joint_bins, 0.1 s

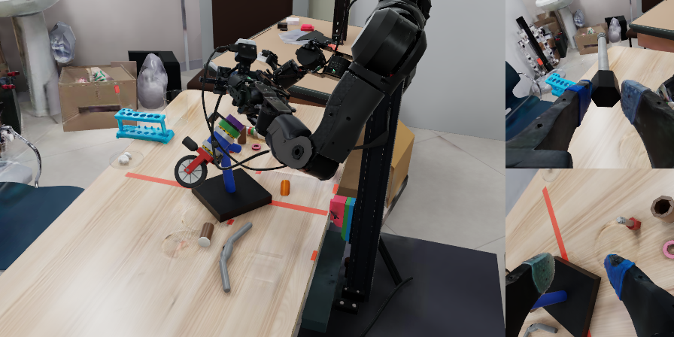R joints 0 10 14 96 50 -12 -52, 352 -179 161, 74 27 -62, -28 -71 -65, 41. L joints -29 -23 47 93 -21 -11 11, 369 -62 283, 62 -78 -13, -78 -57 -26, 24. Camera -55 1004 776, 27 -79 -55, -95 -32 0

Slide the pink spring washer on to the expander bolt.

122 130 117 123 114 126 147 115 128 128 128 128 128 128 128 0
